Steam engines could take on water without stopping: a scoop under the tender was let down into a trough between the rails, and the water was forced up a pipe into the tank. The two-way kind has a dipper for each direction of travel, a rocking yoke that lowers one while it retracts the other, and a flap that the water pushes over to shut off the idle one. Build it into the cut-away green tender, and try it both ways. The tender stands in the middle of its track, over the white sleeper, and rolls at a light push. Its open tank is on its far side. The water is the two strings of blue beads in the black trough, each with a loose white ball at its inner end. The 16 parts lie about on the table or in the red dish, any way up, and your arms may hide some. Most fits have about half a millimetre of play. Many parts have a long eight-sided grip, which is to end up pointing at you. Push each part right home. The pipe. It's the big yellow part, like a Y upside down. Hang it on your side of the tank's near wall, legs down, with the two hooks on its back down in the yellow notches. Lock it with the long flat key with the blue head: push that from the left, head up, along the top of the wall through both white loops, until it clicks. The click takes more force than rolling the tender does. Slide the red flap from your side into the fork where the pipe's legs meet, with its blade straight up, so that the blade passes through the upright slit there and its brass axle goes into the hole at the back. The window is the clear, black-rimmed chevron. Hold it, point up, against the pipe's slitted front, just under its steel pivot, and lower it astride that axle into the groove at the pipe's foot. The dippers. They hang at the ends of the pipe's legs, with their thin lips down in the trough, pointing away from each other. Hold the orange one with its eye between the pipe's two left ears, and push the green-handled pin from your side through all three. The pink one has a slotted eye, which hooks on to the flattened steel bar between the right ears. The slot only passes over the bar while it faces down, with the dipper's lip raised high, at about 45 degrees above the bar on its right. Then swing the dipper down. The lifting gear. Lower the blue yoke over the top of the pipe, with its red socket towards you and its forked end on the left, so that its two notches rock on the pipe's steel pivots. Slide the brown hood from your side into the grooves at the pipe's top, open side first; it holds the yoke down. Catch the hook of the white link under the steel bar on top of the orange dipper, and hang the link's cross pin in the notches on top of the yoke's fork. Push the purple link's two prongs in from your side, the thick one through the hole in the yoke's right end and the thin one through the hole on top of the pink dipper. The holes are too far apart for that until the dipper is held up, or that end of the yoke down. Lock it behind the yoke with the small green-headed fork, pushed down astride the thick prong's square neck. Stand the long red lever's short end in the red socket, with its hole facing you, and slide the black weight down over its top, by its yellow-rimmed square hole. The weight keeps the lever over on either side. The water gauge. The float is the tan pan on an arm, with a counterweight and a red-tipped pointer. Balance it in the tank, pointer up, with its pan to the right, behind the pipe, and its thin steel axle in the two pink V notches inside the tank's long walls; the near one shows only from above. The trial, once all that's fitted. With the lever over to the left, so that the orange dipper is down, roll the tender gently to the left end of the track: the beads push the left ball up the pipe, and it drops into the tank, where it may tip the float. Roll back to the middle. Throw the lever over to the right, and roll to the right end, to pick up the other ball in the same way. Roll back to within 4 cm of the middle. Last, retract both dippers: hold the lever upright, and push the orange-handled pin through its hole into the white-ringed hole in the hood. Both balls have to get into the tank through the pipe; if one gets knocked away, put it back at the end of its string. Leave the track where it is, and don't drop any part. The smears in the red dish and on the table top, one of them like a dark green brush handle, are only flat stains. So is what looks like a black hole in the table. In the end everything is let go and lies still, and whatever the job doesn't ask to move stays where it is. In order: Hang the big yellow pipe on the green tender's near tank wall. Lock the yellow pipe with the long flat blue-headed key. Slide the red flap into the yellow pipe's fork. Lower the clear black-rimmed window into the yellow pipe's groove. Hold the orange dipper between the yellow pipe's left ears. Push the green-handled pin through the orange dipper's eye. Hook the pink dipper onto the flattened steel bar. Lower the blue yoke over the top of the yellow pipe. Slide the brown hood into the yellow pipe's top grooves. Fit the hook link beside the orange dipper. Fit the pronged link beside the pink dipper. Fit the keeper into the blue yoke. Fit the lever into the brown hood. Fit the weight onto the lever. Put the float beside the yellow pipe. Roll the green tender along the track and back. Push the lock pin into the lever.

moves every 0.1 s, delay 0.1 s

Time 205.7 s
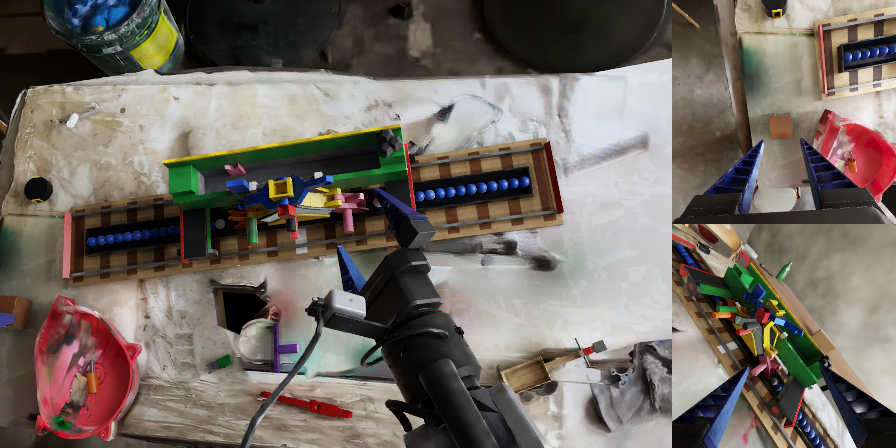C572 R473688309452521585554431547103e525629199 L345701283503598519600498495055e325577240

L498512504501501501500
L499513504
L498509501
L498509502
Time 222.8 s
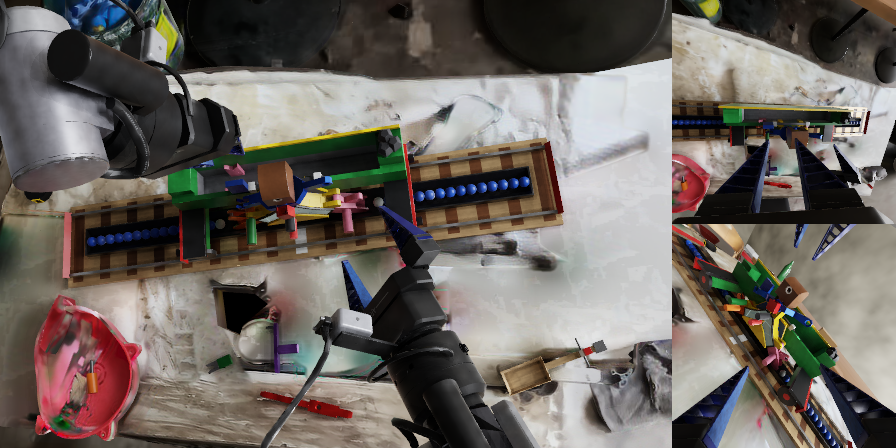C572 R474693304452520585554430547103e523630199 L437665322516595526595479521037e367594280

L442518510500484487500
L442520510501483489500e460508460
L440520511502482491500e468508461
L441522510502482493500
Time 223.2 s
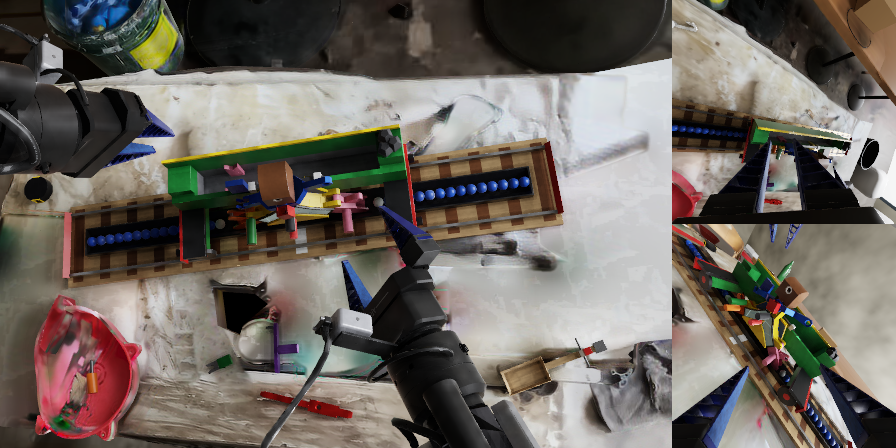C572 R474693304452520585554430547103e523630199 L415669331527590535582459540034e347596266

L440522511503481495500
L440523511504481497500
L440524510504481499500
L441526509503482501500
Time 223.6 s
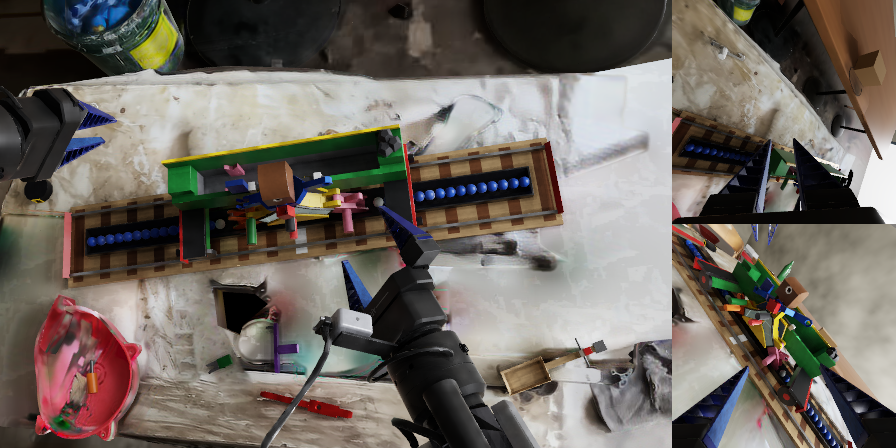C572 R474693304452520585554430547103e523630199 L393676340523584549565449556034e339598255

L442527509503483503500
L446530509503483504500
L452533507503485504500
L464535505502489503500
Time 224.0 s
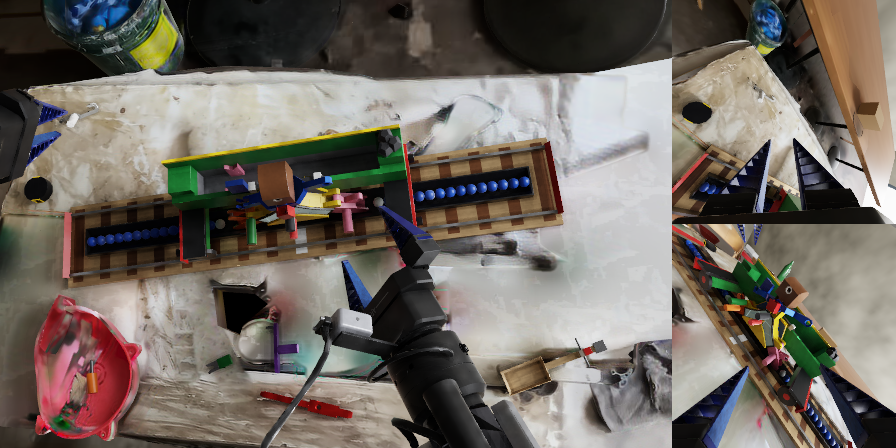C572 R474693304452520585554430547103e523630199 L371684348506580560553446566034e340602251

L474536503500492502500
L486530501499495501500
L493524500
L499515497
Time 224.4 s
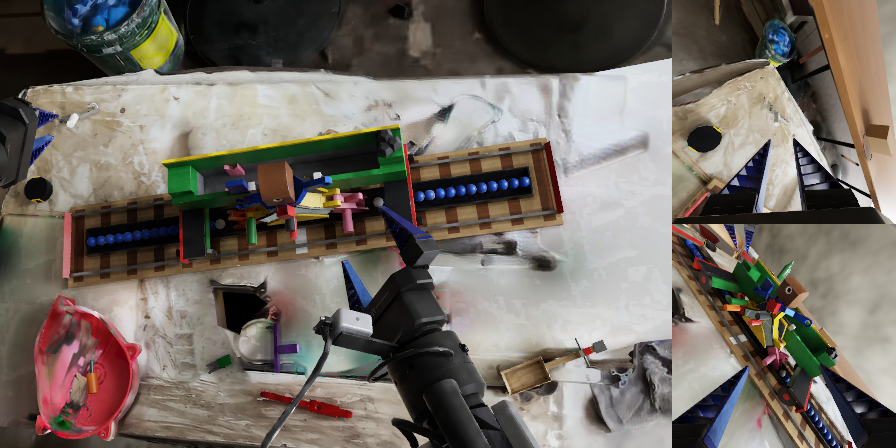C572 R474693304452520585554430547103e523630199 L362695352498578563548445569034e345609251

L499509494
L499506494
L499506494
L499506494
L500506494
L500506494
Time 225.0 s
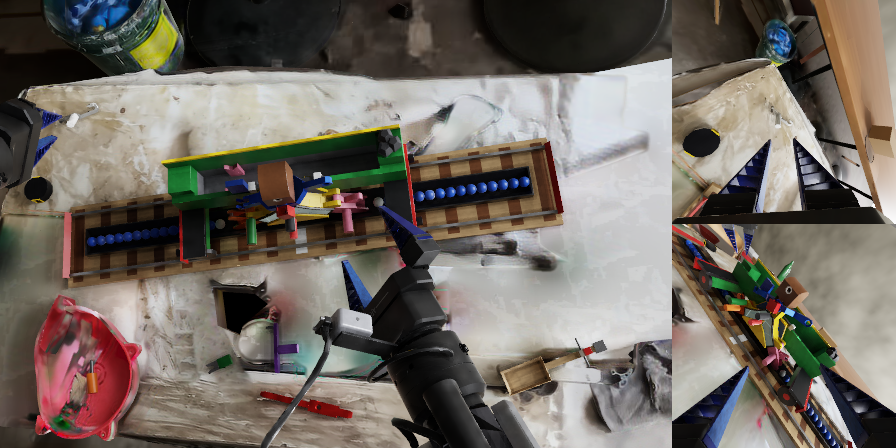C572 R474693304452520585554430547103e523630199 L362697352498578563547446569034e346610252

L499505495
L499505495
L500505495
L500504495
L500504495
L500504495
L499505495
L499505495
L499504496
L499504496
L499504496
L499503497
L500501499
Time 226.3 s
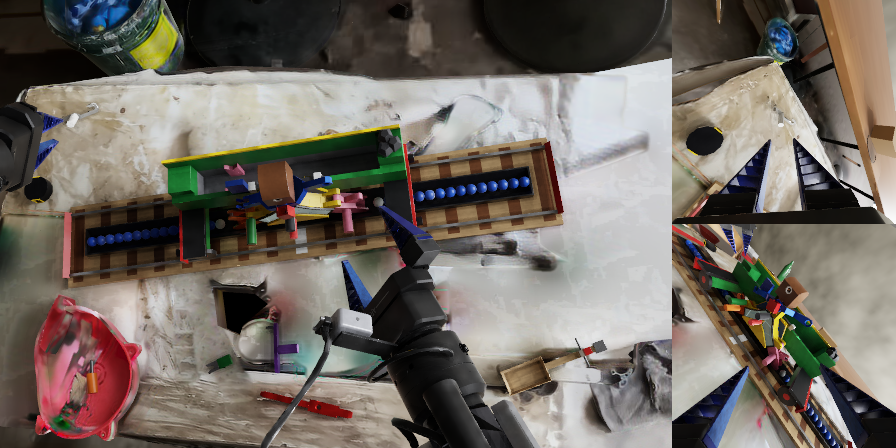C572 R474693304452520585554430547103e523630199 L362698351498579562547446570034e347610252

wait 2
L500505503500501501500
L499510507500503502500
L500510510501503501500
L498506508
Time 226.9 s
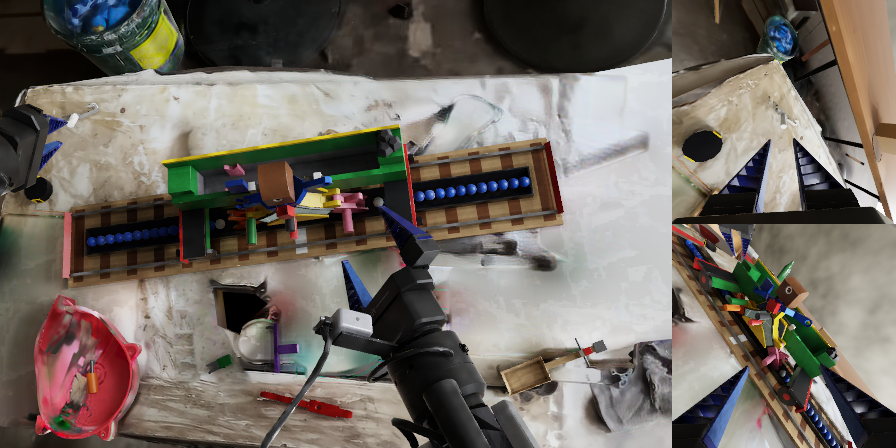C572 R474693304452520585554430547103e523630199 L362701352499579562550447569034e349611254

L499507508501501501500
L500509510501502501500
L500510510501502501500
L498505507
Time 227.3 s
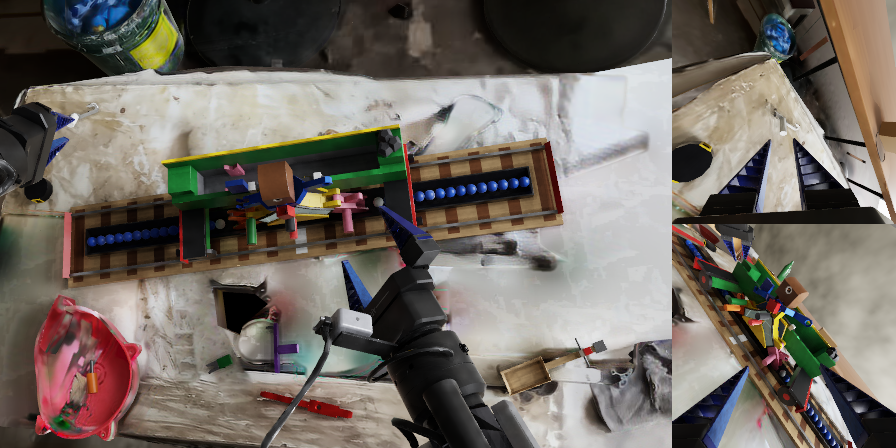C572 R474693304452520585554430547103e523630199 L362705355499578563552447567034e353612258

L499505508
L500508510
L499505507
L498502505
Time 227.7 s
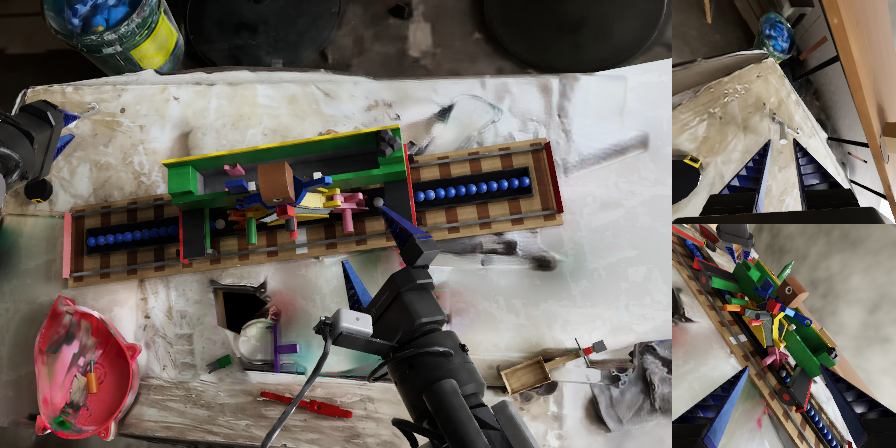C572 R474693304452520585554430547103e523630199 L361708358499578563553447566034e358612262

L500501505
L501500504501500500466
L500499502500500500466
L501499501500500500482
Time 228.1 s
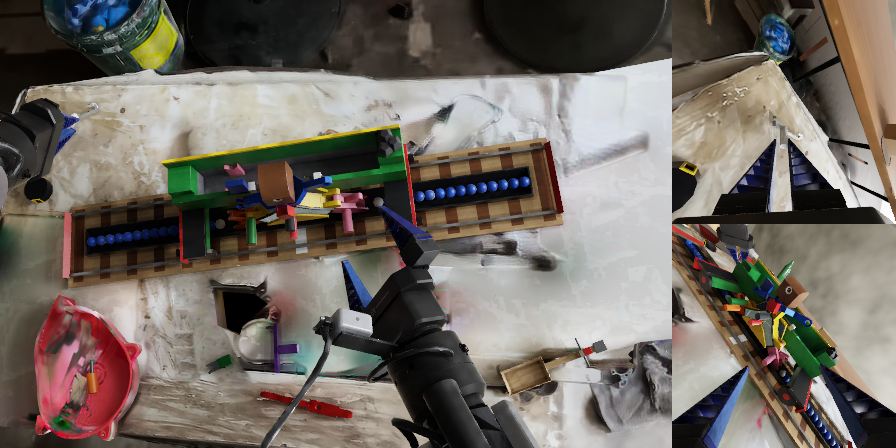C572 R474693304452520585554430547103e523630199 L361709359499578563553447566014e360612263

L500500500500500500490
L501500500500500500490
L500500500500500500490
L501494500
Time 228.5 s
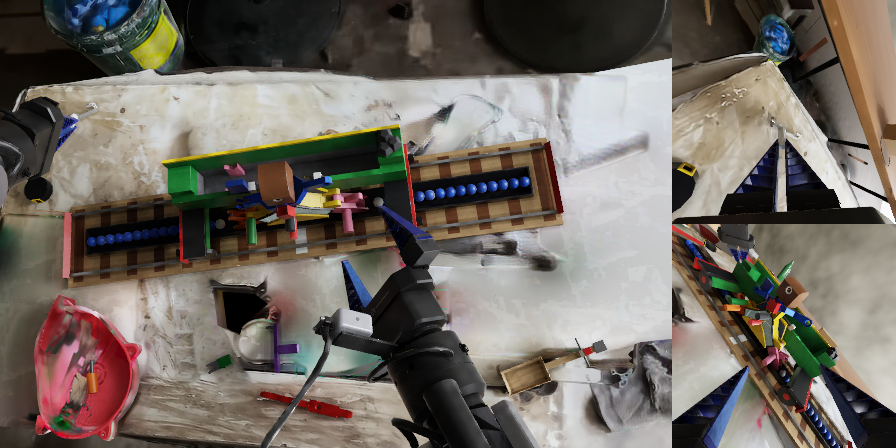C572 R474693304452520585554430547103e523630199 L361709360499578563553447566010e360612263

L500488500
L497484501
L497484502
L498484501
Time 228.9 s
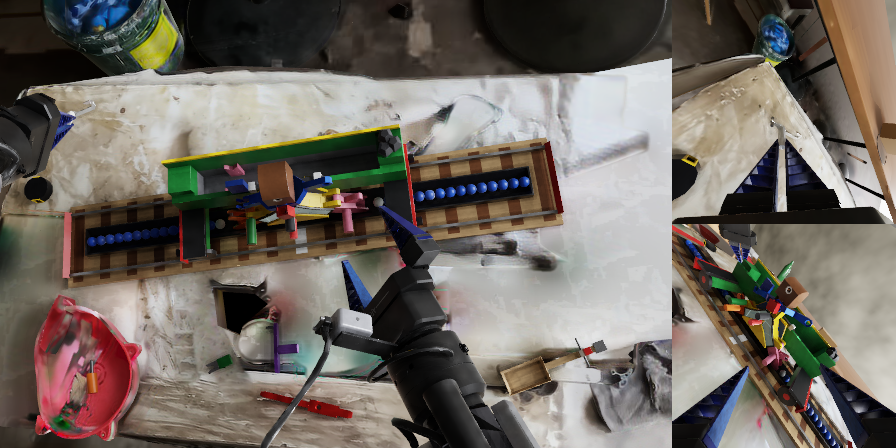C572 R474693304452520585554430547103e523630199 L362705359499578563553447566010e356611262

L497483501
L498484501
L498486502
L497491501
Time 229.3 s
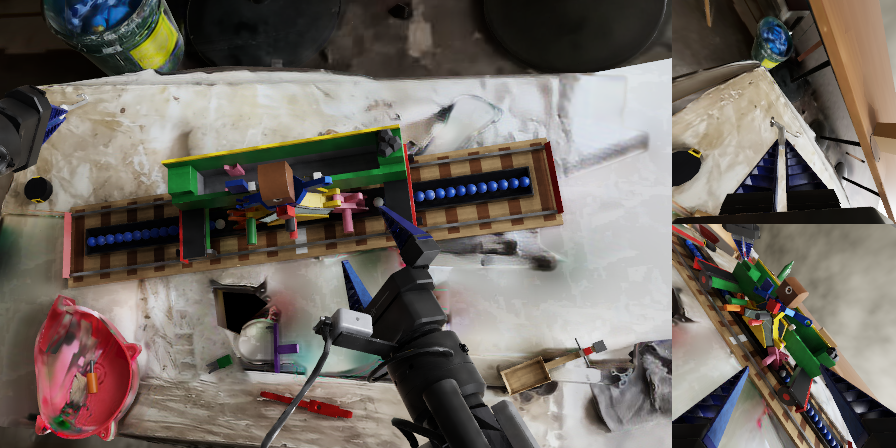C572 R474693304452520585554430547103e523630199 L362699359500578563553447566010e352609260

L496496501
L496498501
L496498501
L497497501
L497497501
L497498501
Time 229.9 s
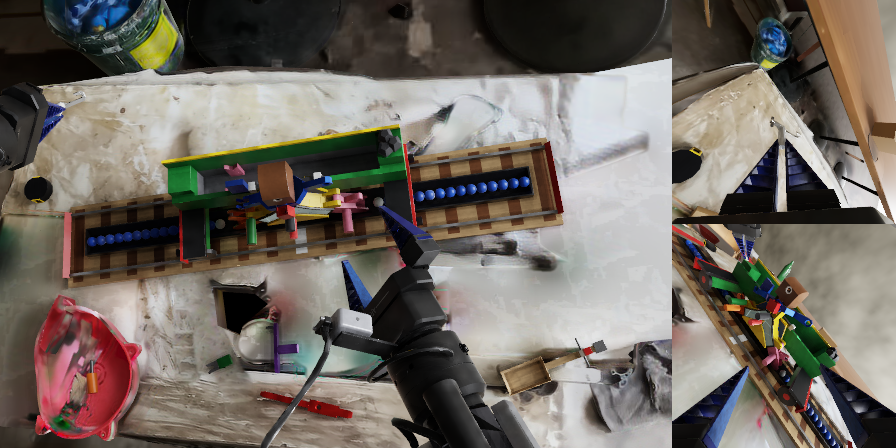C572 R474693304452520585554430547103e523630199 L362698359500578563553447566010e351608260

L497499501
L497499501
L498498501
L498498501
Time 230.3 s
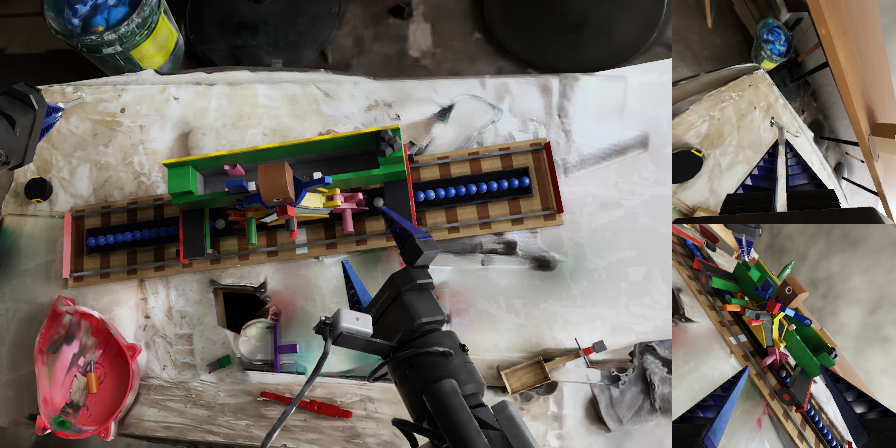C572 R474693304452520585554430547103e523630199 L362698359499578563553447566010e350608259

L498498501
L498498501
L498498501
L498498501
L498498501
L506492497502507503490
L515487492504513504490
L527482486507520505490
L534478482509525507490
L539474479512527508490
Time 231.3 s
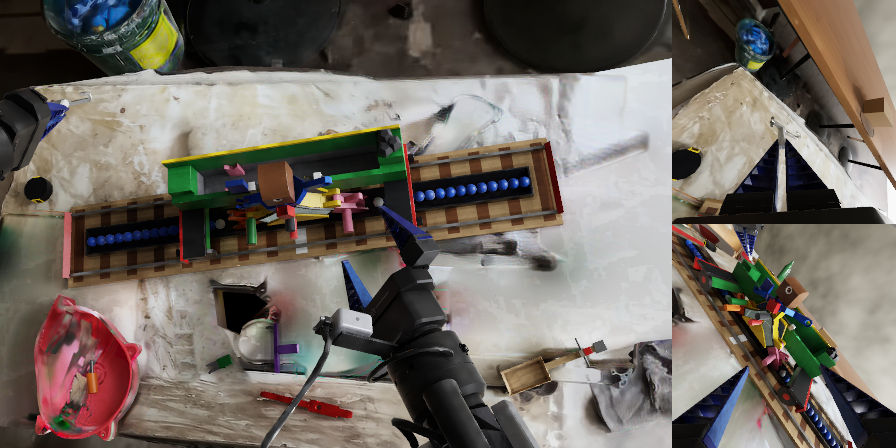C572 R474693304452520585554430547103e523630199 L369691356509572569569446548010e344606254

L542472477513528508490
R497483499505497506460 L543472477514528508490
R493466498509494513460 L542470478516527508490
R491456497512491517460 L542471477517525508490
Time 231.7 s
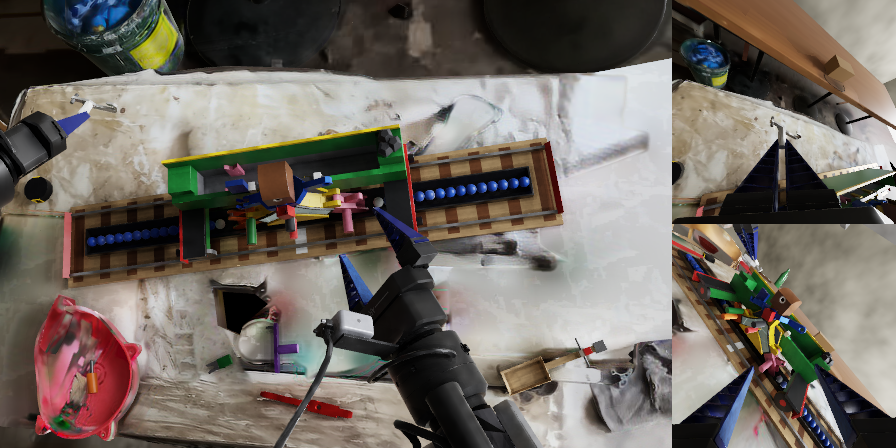C572 R473688304449512585558432545079e525629200 L386679346531559575587451503010e337602245

R489449496514490519460 L541470478519524508490
R489446497513490519463 L541470477520522507490
R489446497512491519480 L540471477521520506490
R489447497510493517494 L543470478522518505490
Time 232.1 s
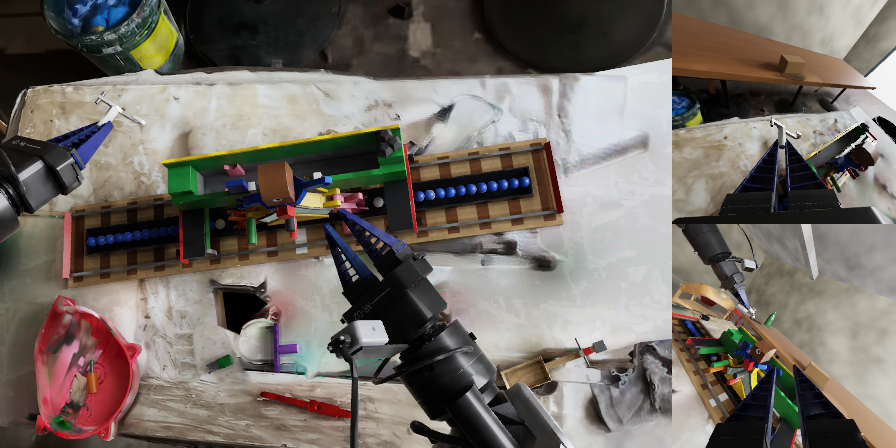C572 R469665303439479576570441540024e529629206 L402666336551541575586468459011e334604235

R489449498509494516500 L542470478523517505490
R488454501507495514500 L542469478524515504490
R486461505505497511500 L541470479524514503490
R485472508503498506500 L541469479525511503490
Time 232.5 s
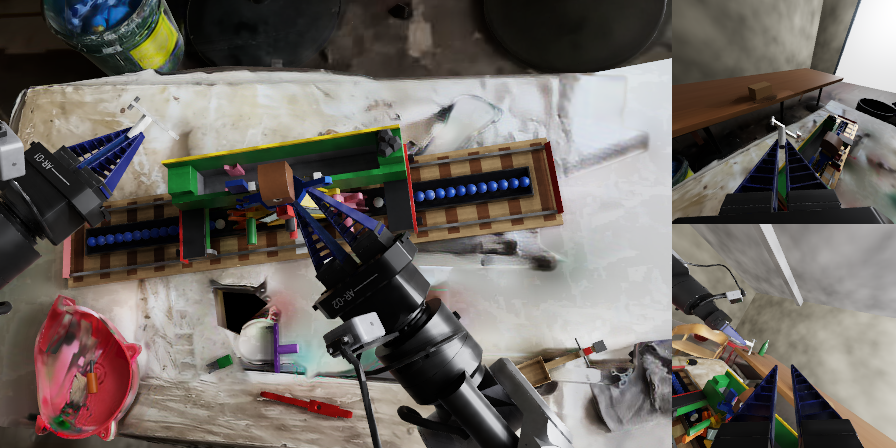C572 R464646303440457568578452539021e529629209 L420654326568519571573495432011e339611226

R486482511502499502500 L540469479527509503490
R493491507 L539470479526507501490
R498496502 L536471481525505501490
L531476484522504501490
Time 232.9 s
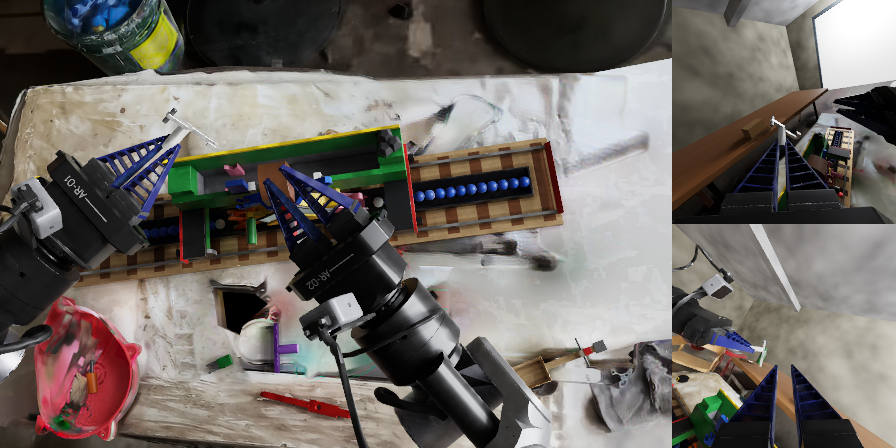C572 R460639306440454566579454539021e528630211 L436641317577495564563527427011e349621218

L527479486519502500490
L521484489515501500490
L517487491512500499490
L509493496506500499490e516507494
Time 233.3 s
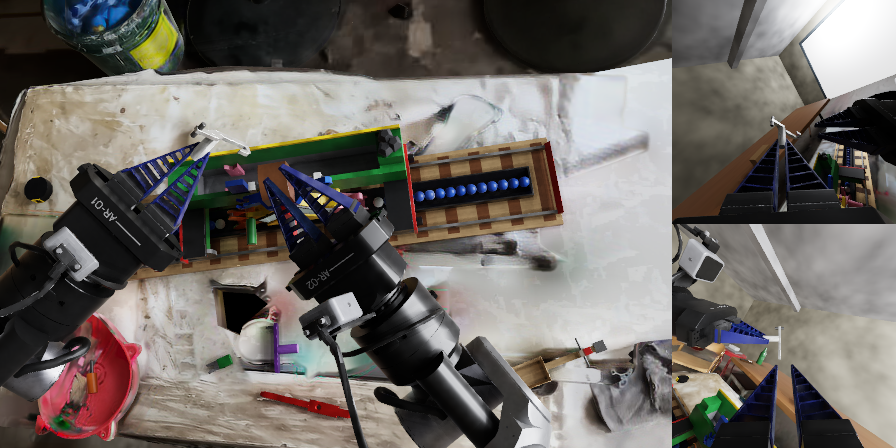C572 R460639306441454566579454539021e528630211 L447633311579478557560546435011e358628213

L502498499
L498499502
L500499500
L501500500
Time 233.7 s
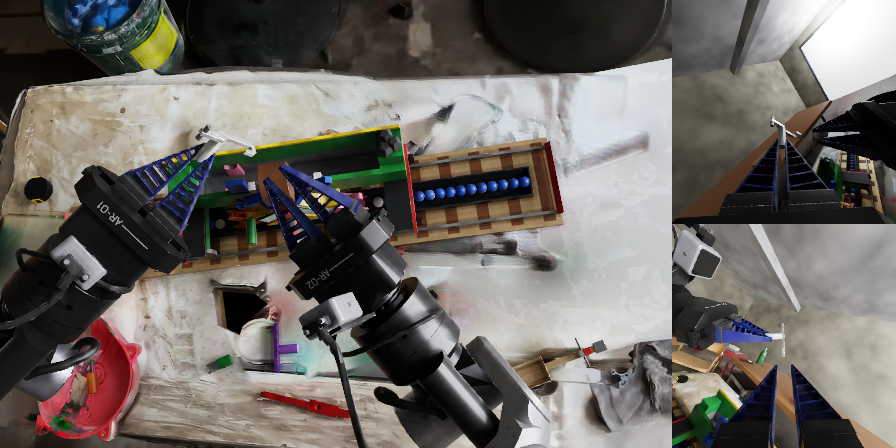C572 R460639306441454566580454539021e527630211 L448632310579476556560548436011e361629212

hold
R495497506
R491494510502500500500
R493493508
R494497506
R494497506
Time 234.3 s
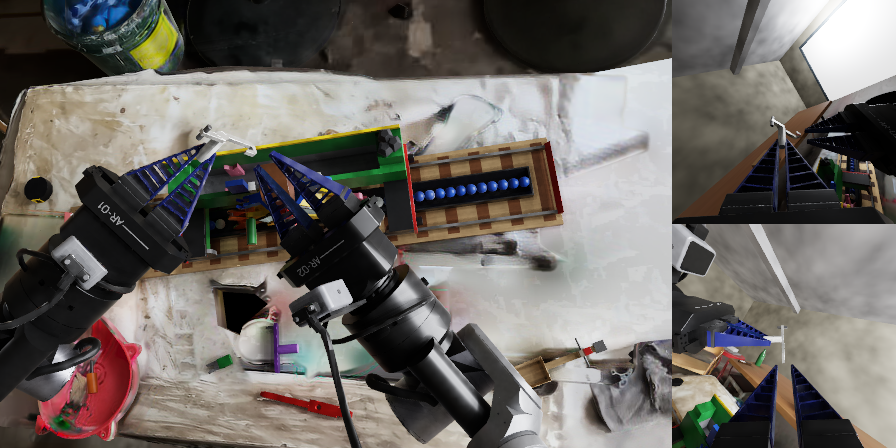C572 R458637309441453565579453538021e526631214 L448632310579476556560548436011e362629212

R493495506
R494495505501500501500
R495495505
R495497505
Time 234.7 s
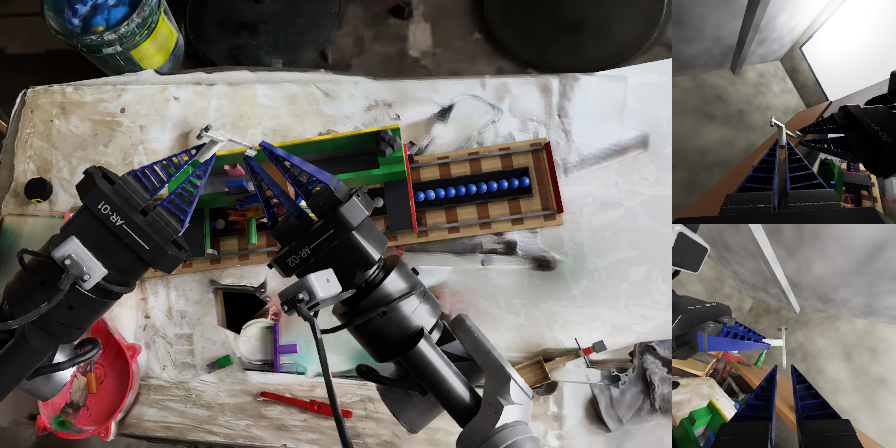C572 R456636312441452565580453538021e525631215 L448632310579476557560547436011e362629212

R495497505
R496497504
R498497502501500500479
R498498501501500500479
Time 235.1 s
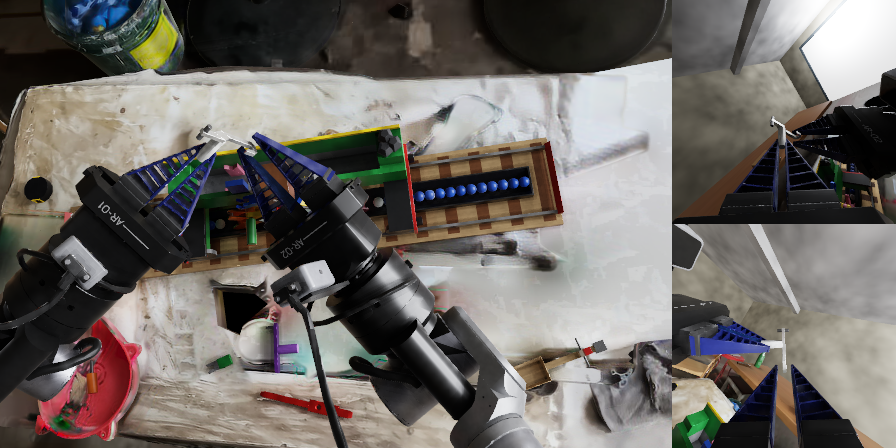C572 R455635313441452565580453538014e524632216 L448632310579476557560547436011e362629212

R499499500500500500493
hold
hold
hold
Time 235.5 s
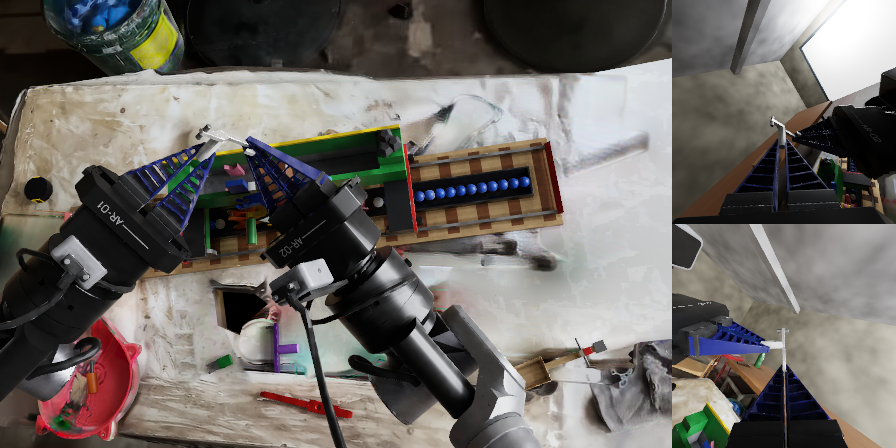C572 R454635314441452565579453538004e524632216 L448631310579476557560548436010e362629212

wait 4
L500500500500500500514
L500500500500500500513
L500500500500500500509
hold
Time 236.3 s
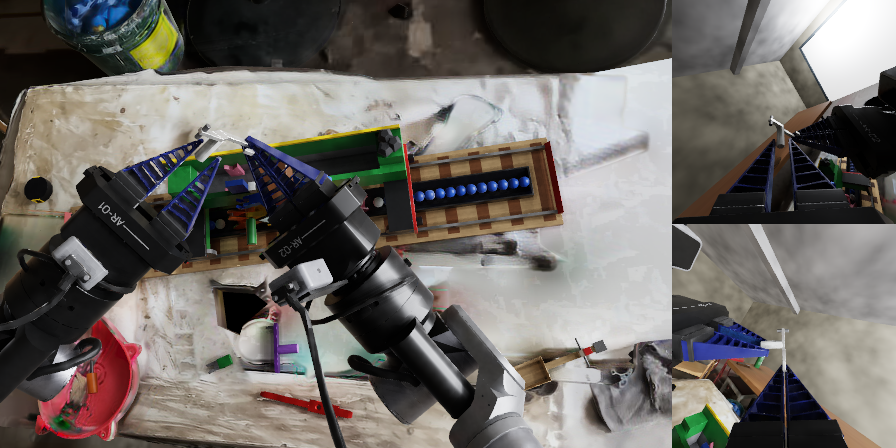C572 R454634314441452565580453538004e524632216 L448632310579476556560547436022e362629212

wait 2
L490502493
L481505486
L477508484
L478507485
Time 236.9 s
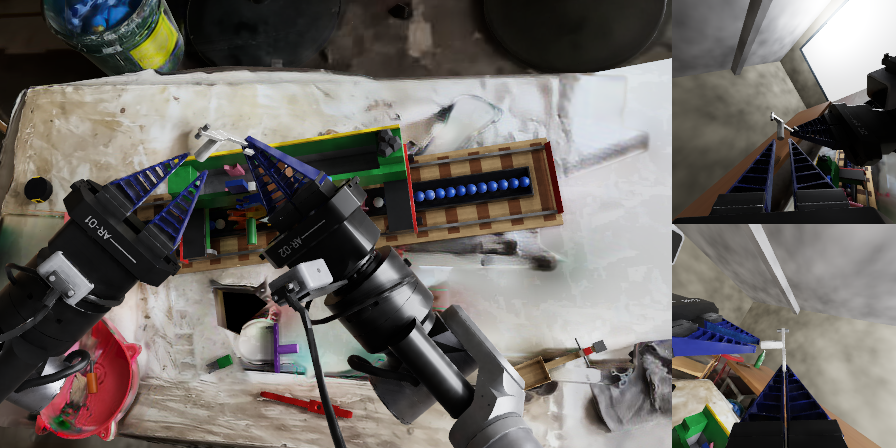C572 R454634314441452565580453538004e524632216 L444633306579475556561547436022e361628208

L487504492
L496502498
L499501500
hold
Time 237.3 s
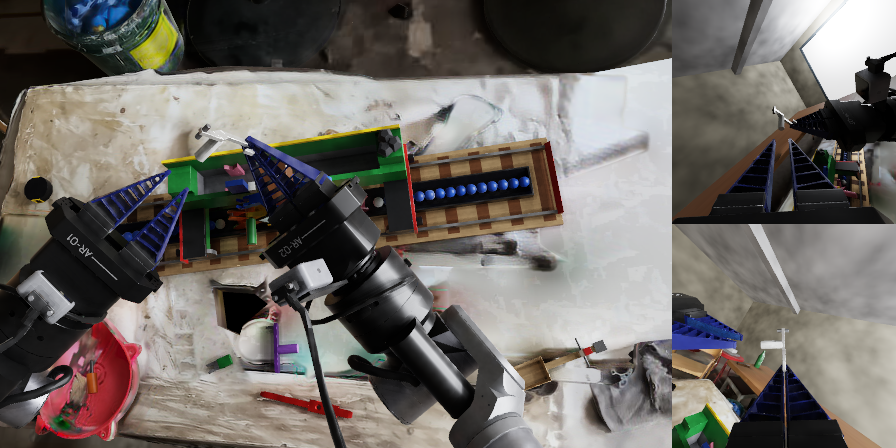C572 R454635314441452565580453538004e525631218 L439634303579476557561547436022e359626205

R498500500500490502497
R497500500501481504497
R497502503498473501497
R495504502493467499497
R497502503489469495497
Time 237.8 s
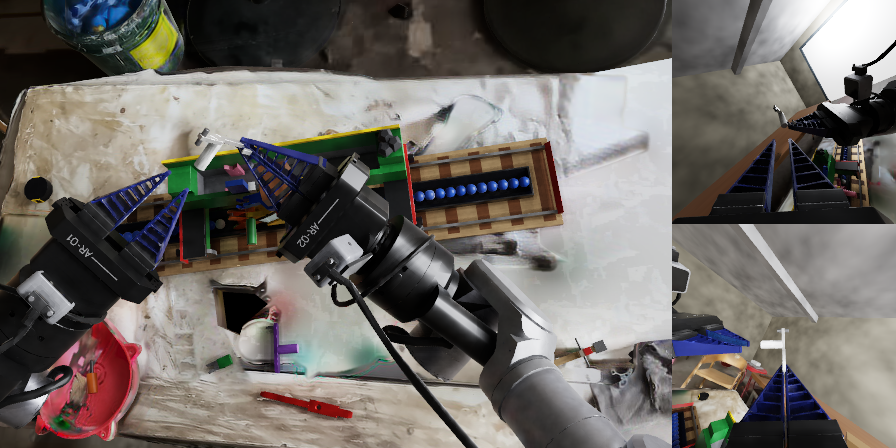C572 R453635313426450545566459563004e530627231 L439634303579476557561547436022e359626205

R496503502486472491497
R497502502485478490497 L498498501509502506505
R497501502486483490497 L497496501517505512505
R497500500488488492497 L496495502522508517500
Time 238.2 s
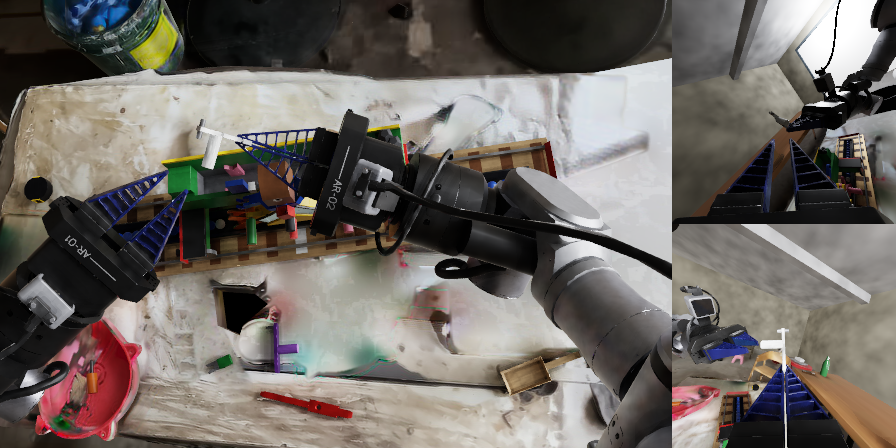C572 R452636315409466523533472590004e537617248 L439634303582475552556557439025e358626207

R498500500490491493497 L496494502526509520500
R499500498495495496497 L494493503528509520500
R499499500 L494493503528510520500
L494494503527510521500
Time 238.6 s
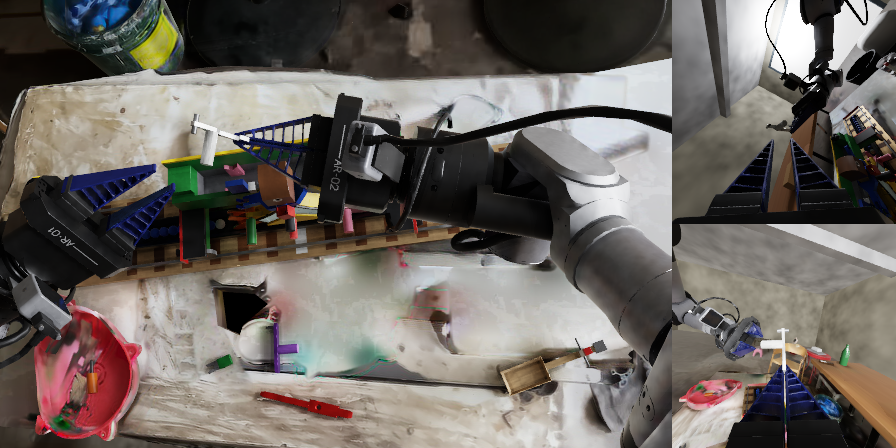C572 R451636315405475516521481596004e540611252 L437632303593483532529589463026e351623218

L495493503527510522500
L496493503526510521500
L496492502526510520500
L501494502522508518500
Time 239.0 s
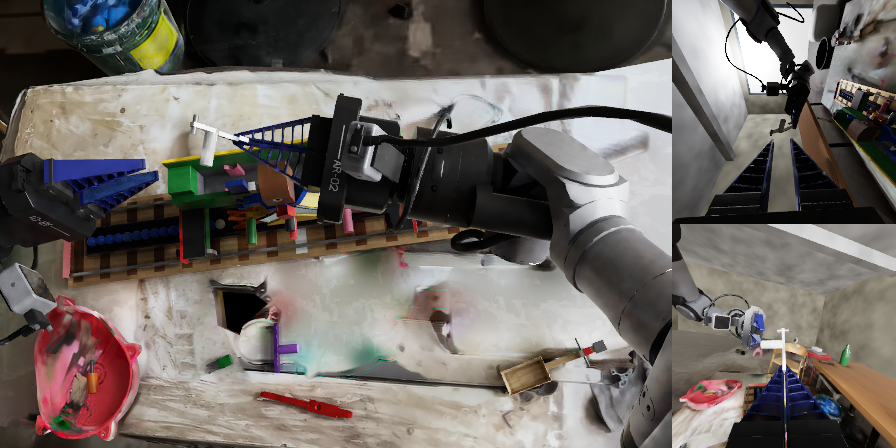C572 R451636315404475516521481596004e540611252 L435630305599504514496600501026e344617230

L506495503518507516500
L515498502511505509500
L520501502505502503500
L514502499
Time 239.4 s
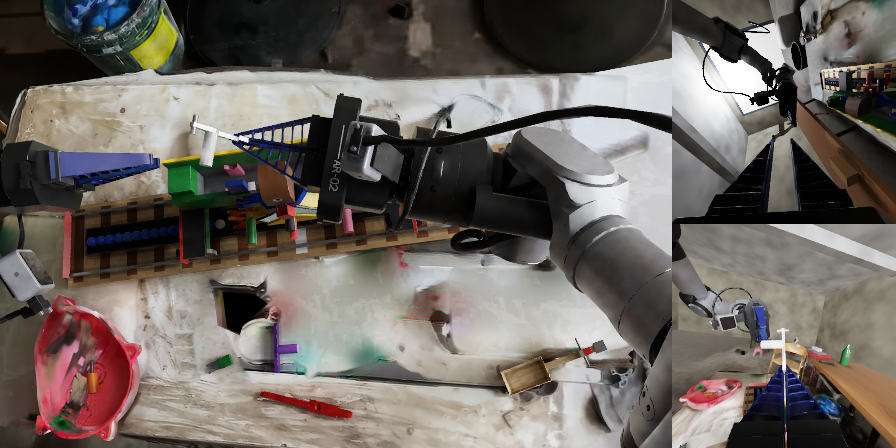C572 R451636315404475516521481596004e540611252 L437629306598519509479595524026e341612237

L507499499
L503499500
L503499500
L503499500
L503499500
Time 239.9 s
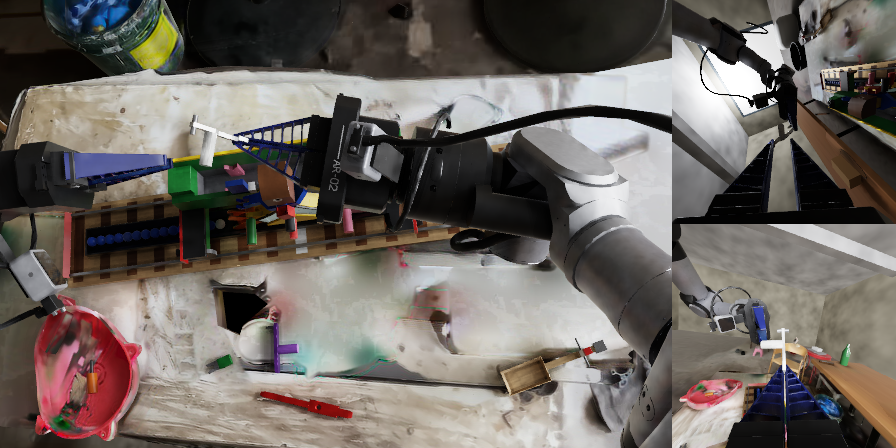C572 R451636315404475516521481596004e540611252 L440629306598520509479594525026e342613237

L501500499
hold
L505500500
L509501501
L511501501
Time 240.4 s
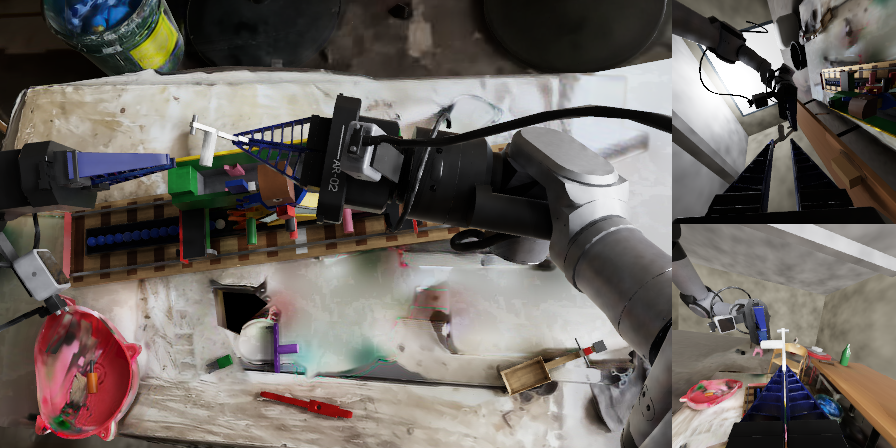C572 R451636315404475516521481596004e540611252 L441630306598520509479594525026e343613238

L510500501500501498500
L507500500
L506501500
L507501500
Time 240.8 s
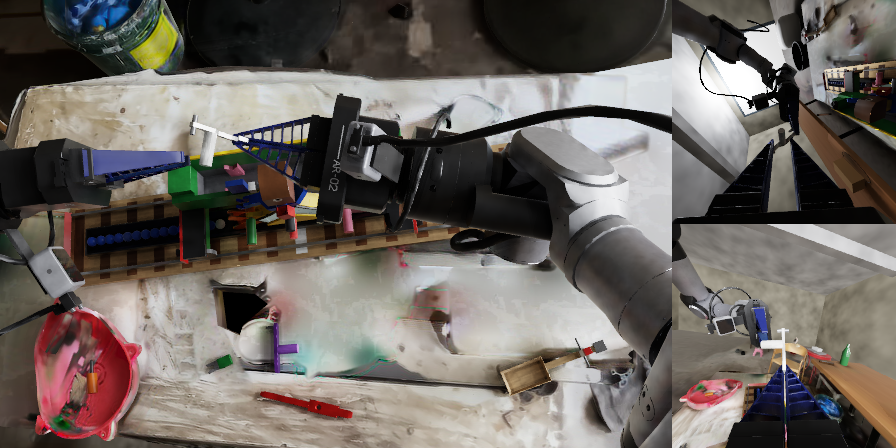C572 R451636315404475516521481596004e540611252 L444630306598518508480595525026e344615239

L507500501
L506500500
L506500500
L506500500
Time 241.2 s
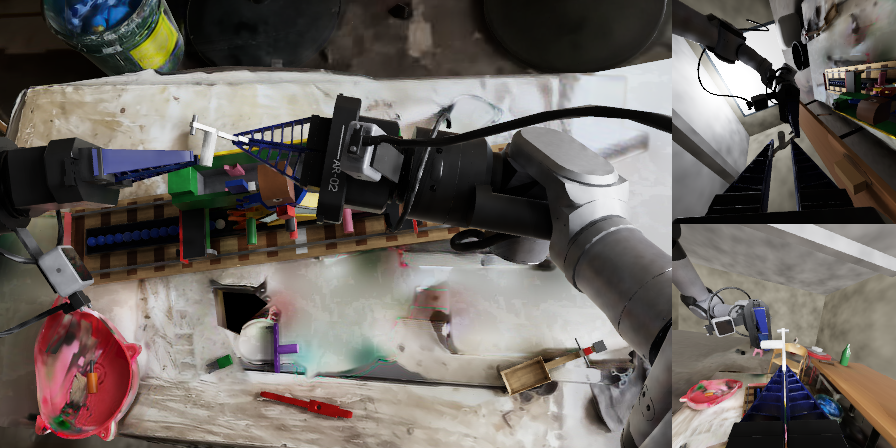C572 R451636315404475516521481596004e540611252 L446630307598518508480595525026e345615240

L505500500
L505500500
L504500500
L504500500
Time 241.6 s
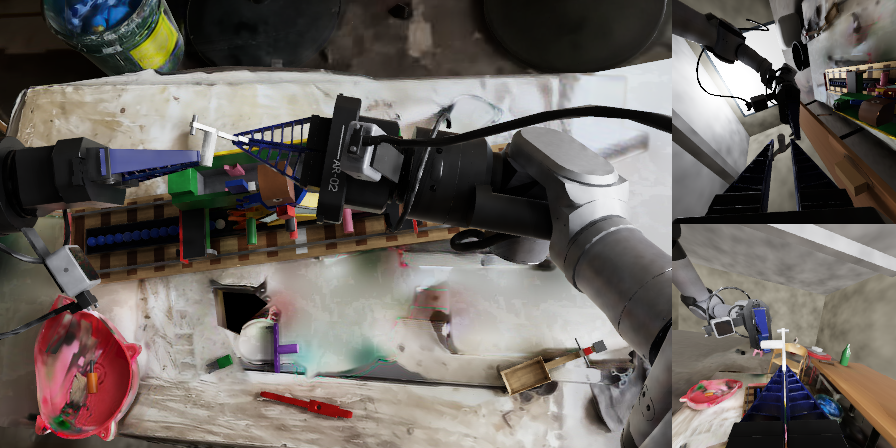C572 R451636315404475516521481596004e540611252 L447631307598518508480595525026e346616240

L504500500
L505500500
L505500500
L505500500
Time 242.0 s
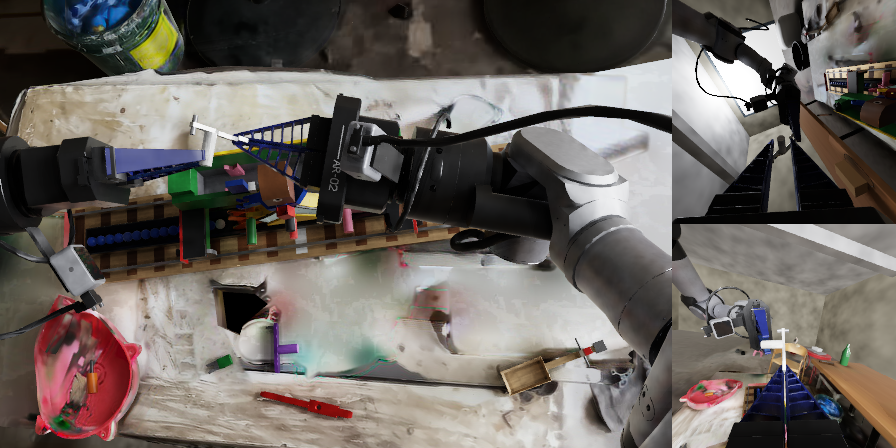C572 R451636315404475516521481596004e540611252 L448631307598518508480595525026e346616241

L505500500
L505500500
L505500500
L503500500
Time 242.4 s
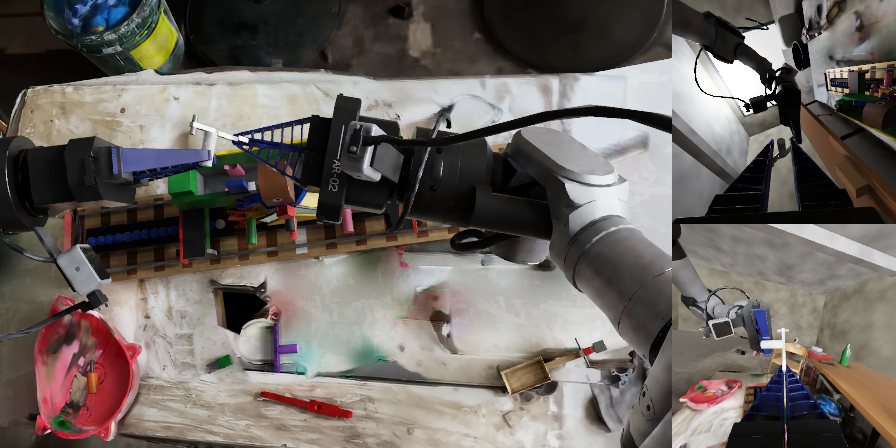C572 R451636315404475516521481596004e540611252 L450631307598518508480595525026e347616241

L502500500500501499473
L502500500500500499473
L501499500500500500488
L501499500500500500490
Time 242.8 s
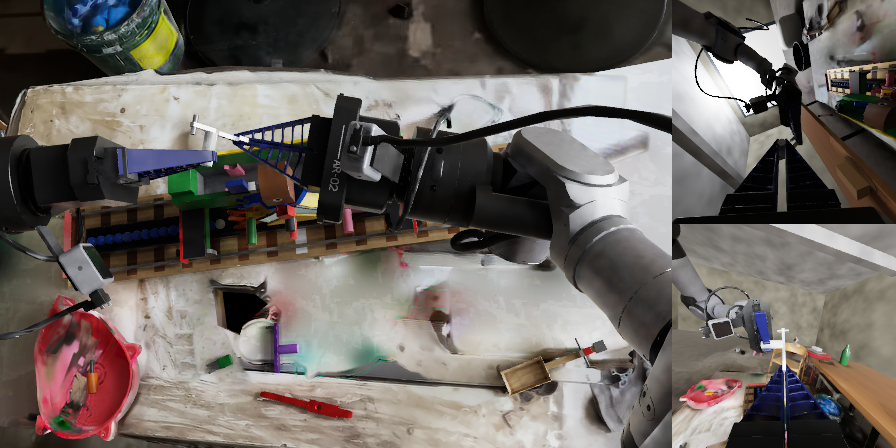C572 R451636315404476516521481596004e541611252 L450631307598518508481595525010e347617242

L501499500500500500490
L501499500500500500490
hold
hold
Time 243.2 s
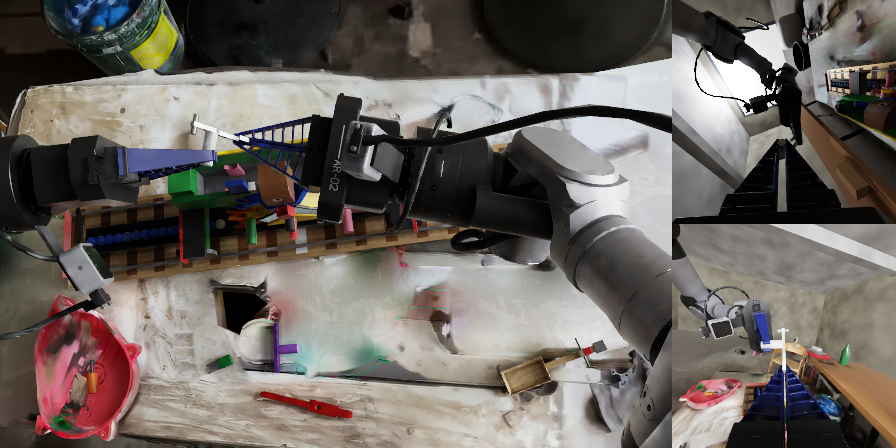C572 R451636315404476516521481596004e541611252 L450631307598518508481595525010e347617242

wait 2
R500500499500500500514
R500500499500500500513
R500501500500500500509
R501502501
R501502501
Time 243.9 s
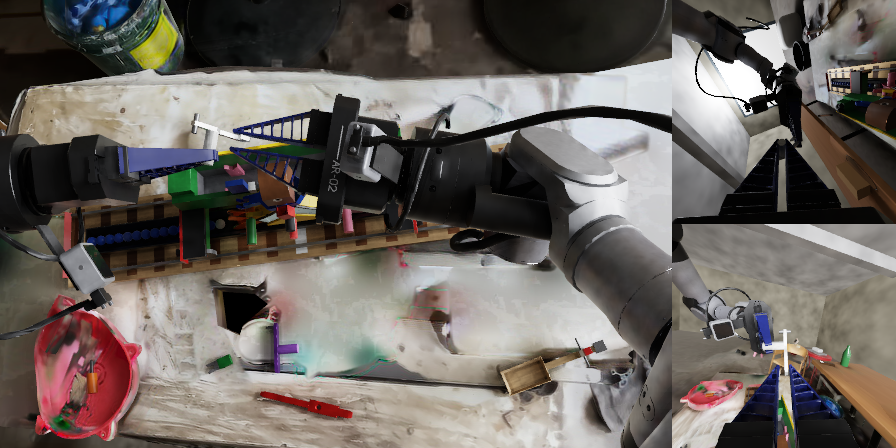C572 R450635314405475516521481596016e541611252 L450631307598518508481595525010e347617242

R501502501
R513505500
R524508498
R529511499
R527510499
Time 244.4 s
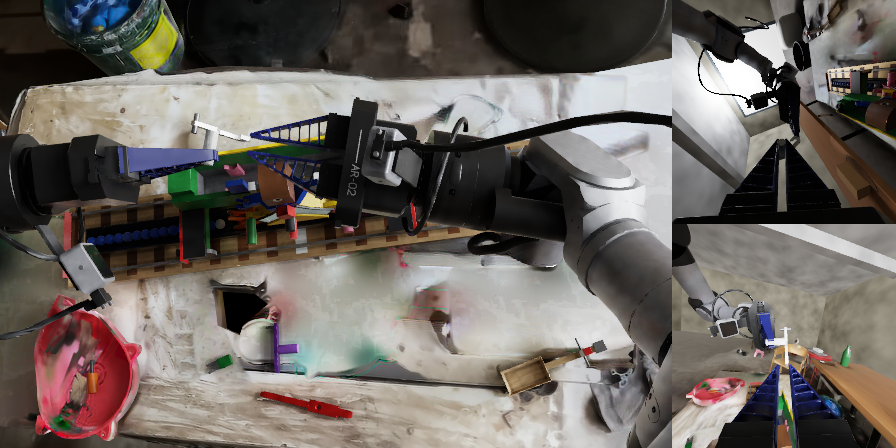C572 R456637313405474515520481596016e541611252 L450631307598518508481595525010e347617242

R517507501
R507504502
R502502502
R502502502
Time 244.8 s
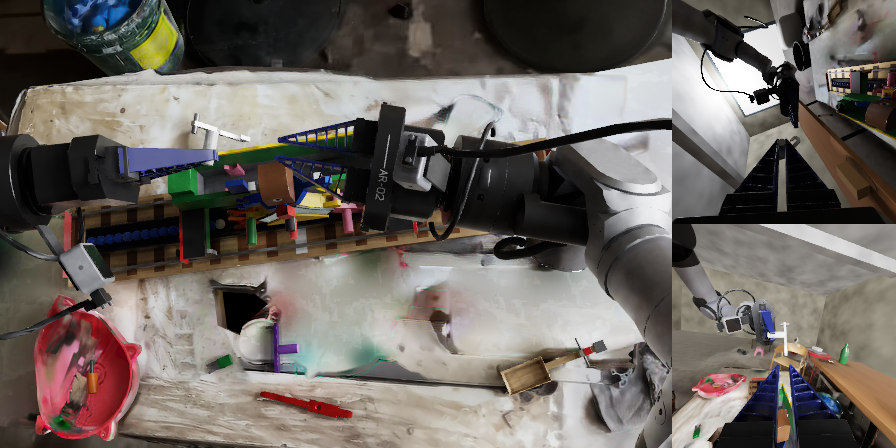C572 R461638312404475515520481596016e542611251 L450631307598518508481595525010e347617242

R502502502
R502502502
R502502502
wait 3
R499509495494502497540 L501510496494502508490
